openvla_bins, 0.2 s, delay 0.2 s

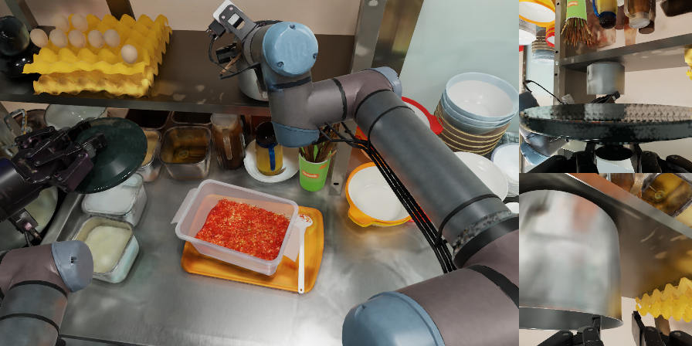R -46 -277 814, -31 -32 90, -92 34 -20, 35. L -271 -63 592, 64 -59 48, -76 -49 42, 38. Camera 957, -5 -60 -80

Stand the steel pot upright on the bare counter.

127 128 130 128 128 128 102 128 128 128 128 128 128 1
